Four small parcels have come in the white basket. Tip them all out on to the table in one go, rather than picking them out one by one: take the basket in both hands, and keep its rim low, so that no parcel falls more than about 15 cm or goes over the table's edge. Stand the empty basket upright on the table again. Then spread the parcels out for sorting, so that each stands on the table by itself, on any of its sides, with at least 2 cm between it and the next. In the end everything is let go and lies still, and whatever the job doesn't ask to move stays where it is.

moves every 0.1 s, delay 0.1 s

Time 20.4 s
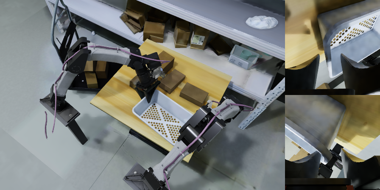C558 R553730338440580508569556454044 L506728382533587464563451439046

R498504503498504502500 L498512504
R498503503498504502500 L499506503
R498502503499504501500
R498501503499503501500
R498500502
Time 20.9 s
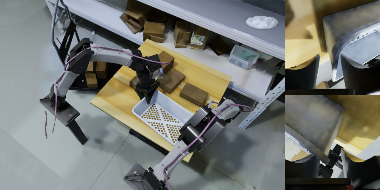C558 R553731338440580508568556453044 L506732382530588464565453440046

R497500501
R497500501
R497500501
R497500501
R497500501
R498500501
R498500501
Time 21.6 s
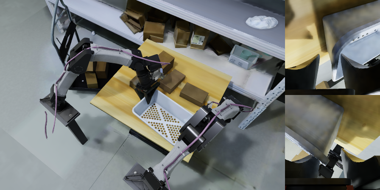C558 R553731338440580508568556452044 L505732382530588464565453440046

R498500502
R498500501
R505484504507502497500 L498482510503500498500
R512468507514503493500 L494464520505500497500
R515449513521503487500 L483454526503500496500
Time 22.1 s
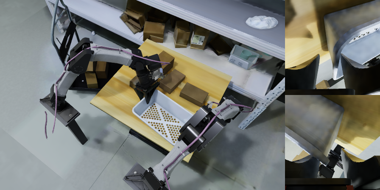C558 R553731338440579508567556451044 L505731383529589464565454440046

R520431517527503481500 L474446527502500495500
R512423534530499477500 L455449528501501495540
R500424547531496476500 L442457530500502495540
R483448558528495480485 L433464530500503495523
R468468565524494484485 L431470528499504496500
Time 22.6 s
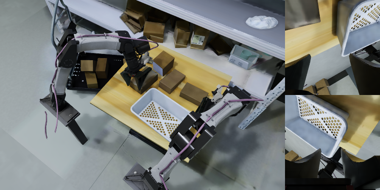C558 R558710349461585535580550468042 L488716397528590466568457441086

R462483566520495487491 L433470527499505496500
R461491564517497487500 L433470527499505495500
R463491564518498486500 L446474522500505494500
R465490562518499486500 L459478516502506493500
R469497560516500486500 L479487505502506494500
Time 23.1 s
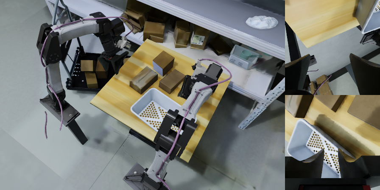C558 R547708378475578557593537491030 L462705411527590465570457443086

R472507558514501486500 L493493500501505495500
R477517552513501486500 L499495496501503496500
R481529548512501486500 L500495495500501497500
R486540541509500486500 L500494495
R488544537509500485500 L500494495
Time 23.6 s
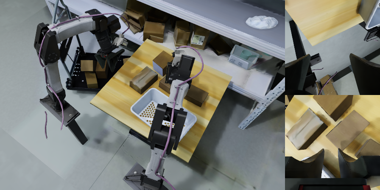C558 R533712408486560579599515506030 L458704414528590465566456439086

R492536529507500487500 L500494495
R494529521505500488500 L500494495
R500509513504501492500 L500494495
R504493508504502494500 L500494495
R505489504503502496500 L500495495
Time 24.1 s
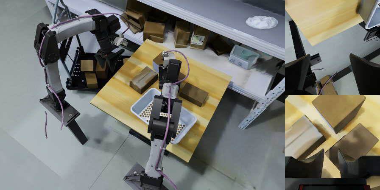C558 R529724419490553584599503510030 L458703414528589465566456439086

R504489504502501496500 L499498496
R503490503502501497500 L499500497
R503489504503501497500 L499502497
R503490504502501497500 L499502497
R503490504502501497500 L499502498
R503489504503501497500 L499502498
R503489504503501497500 L499502498
R503490503502501497500 L499502498
R503490503502501497500 L499502498
R503490504502501497500 L499502498
R503490504502501497500 L499502498
R503489504502501497500 L499502498
R504492514503502496500 L499502498
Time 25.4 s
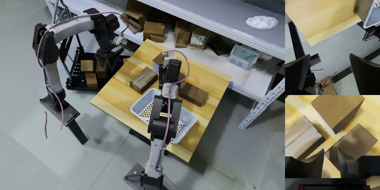C558 R529723419491553585600503509030 L458702413530589466565454439086

R504495524504503496500 L499502498
R503502533504503496500
R500507537504503497500
R499505536503502498500
R499501534502502498500
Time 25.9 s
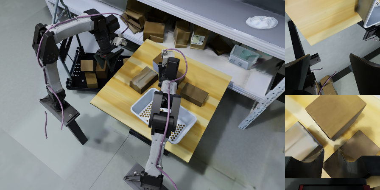C558 R529729427492552585600501508030 L457702413530589465565454439086

R500493533502502498500
R499489532502502499500
R499488532503502499500
R499489532503502499500
R499490527502502499500
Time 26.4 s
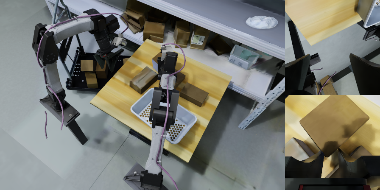C558 R529731439492552585600501508030 L457702413530589465565454439086

R499491522502502498500
R500490514502502498500
R501488508503501498500
R501489505503501498500
R501489505502501498500
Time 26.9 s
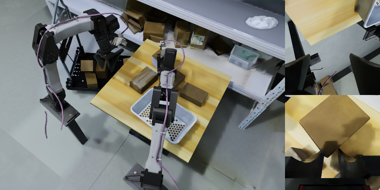C558 R529731444492553585600501508030 L457702413530589465565454439086

R501489505502501498500
R501489505502501498500
R501489505503501498500
R501489505503501498500
R501489505502501498500
R501489505502502498500
R502489505502502498500
R502489505502501498500
R501489505503501498500
R501489505503501498500
R501489505502501498500
R502480494502502499500
R502471483502502499500
R506461466501505499500
R511441458503508499500
R518428453504514498540
R526430448503519498540
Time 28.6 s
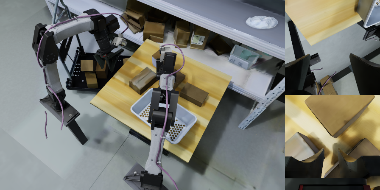C558 R527728432493557582600503507039 L457702413530589465565454439086

R532440443501523498539
R533448440500525498517
R533451439499525497510
R533450439499526497500
R530454450501523497500
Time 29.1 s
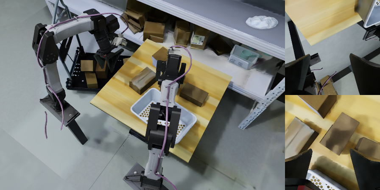C558 R535711408513562578599501483085 L457702413530589465565454439086

R527460460502520497500
R518471478503513497500
R511480491503507497500
R508485496503504497500
R507486496503503498500
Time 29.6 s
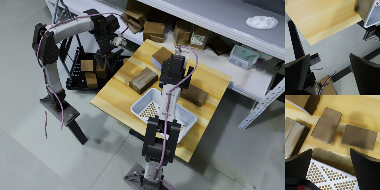C558 R540702398525562575595500468085 L457702413530589465565454439086

R507486496503503498500
R507486496503503498500
R507486496503503498500
R507486496503503498500
R506486496502503498500
R504488497502503498500
R503493499
R502495499
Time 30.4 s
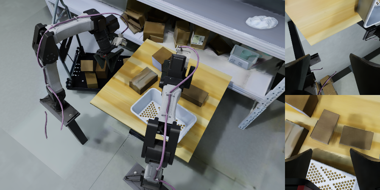C558 R542699397527560575594499466085 L457702413530589465565454439086

R501496500
R500496500
R500496500
R500496500
R500496500
R500496500
R500496500
R500496500
R499496500
R499496501
R499497501
